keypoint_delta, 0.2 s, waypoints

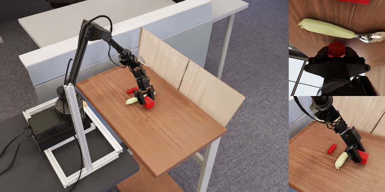R 5 771 834, 30 70 -65, 79 19 58, 37. Camera 798, -1 67 75, 100 1 0

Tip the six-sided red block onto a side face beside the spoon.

R502500500487497492512503509
